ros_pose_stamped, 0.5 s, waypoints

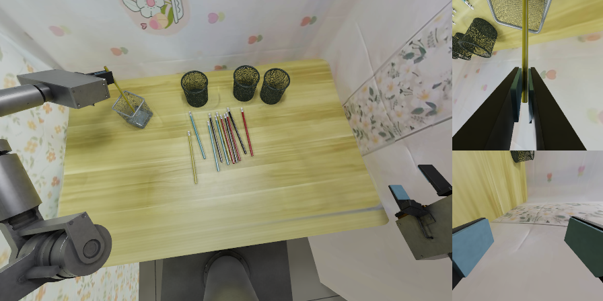R 311 -413 199, 94 -1 -35, 35 -2 94, 82. L 601 324 187, 71 -38 -60, 33 92 -19, 7. Camera 251 28 640, 30 -4 -95, -2 -100 3
right_pose: {position: {x: 0.3107, y: -0.4134, z: 0.1991}, orientation: {x: 0.590, y: 0.573, z: 0.403, w: 0.403}}
right_gripper: {position: 0.0820}
left_pose: {position: {x: 0.6011, y: 0.3238, z: 0.1869}, orientation: {x: 0.112, y: 0.888, z: -0.159, w: 0.417}}
left_gripper: {position: 0.0065}

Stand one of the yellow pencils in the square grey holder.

right_pose: {position: {x: 0.3087, y: -0.4125, z: 0.1971}, orientation: {x: 0.589, y: 0.573, z: 0.403, w: 0.402}}
left_pose: {position: {x: 0.5971, y: 0.3210, z: 0.1742}, orientation: {x: 0.112, y: 0.888, z: -0.162, w: 0.416}}
left_gripper: {position: 0.0195}
